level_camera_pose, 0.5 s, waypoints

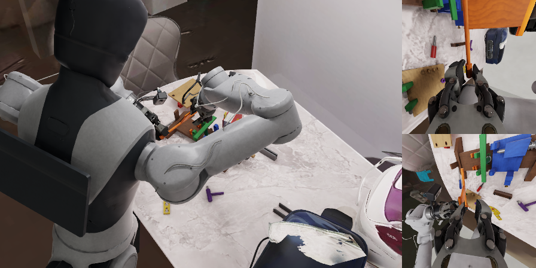R -18 1188 1225, -30 87 39, 60 49 -63, 24. L -127 1254 1207, 76 50 -42, 32 -85 -42, 14. Camera 1398, 0 72 69, 100 0 0
R496797556470587539560549437024 L468814552576550458532415458014

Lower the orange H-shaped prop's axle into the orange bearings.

R496797556470587539560549437025 L472814549578546456529413461000
